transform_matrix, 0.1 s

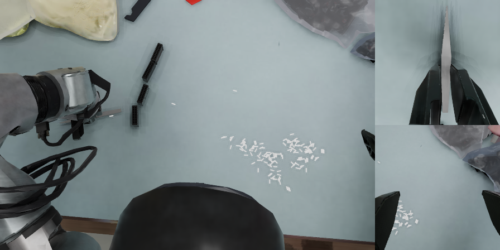R 243 -268 167, 73 34 -60, 42 -91 -1, 82. L 232 230 14, -4 15 -99, 95 30 0, 9. Camera 112 23 687, 18 2 -98, 12 -99 0
right matrix: 0.543 0.423 0.725 0.243 0.247 -0.906 0.344 -0.268 0.803 -0.007 -0.597 0.167; gripper: 0.082
left matrix: -0.294 0.955 -0.044 0.232 0.944 0.297 0.146 0.230 0.153 0.002 -0.988 0.014; gripper: 0.009

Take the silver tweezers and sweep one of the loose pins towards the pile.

right matrix: 0.542 0.423 0.726 0.243 0.248 -0.906 0.343 -0.268 0.803 -0.006 -0.596 0.167
left matrix: -0.302 0.951 -0.059 0.215 0.941 0.308 0.144 0.226 0.155 -0.012 -0.988 0.013
